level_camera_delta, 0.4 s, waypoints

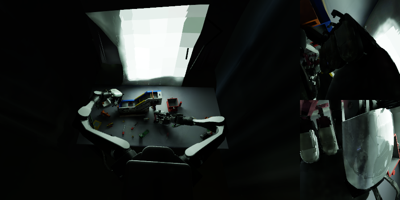R 63 1134 598, -76 -13 63, 8 -99 -10, 16, tips 30 92 72, 33 50 76, 27 73 8, 43 70 -3, 56 69 -17. L -246 1117 662, 35 84 -41, 50 20 84, 0, tips 28 -81 75, 28 -54 76, 22 -72 16, 38 -71 6, 54 -70 -5. Camera 1221, 1 84 54, 100 -2 0

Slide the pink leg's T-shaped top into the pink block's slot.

R498499506500499500484t500500500i500500500 L501502499499501501500t500499500i500500500
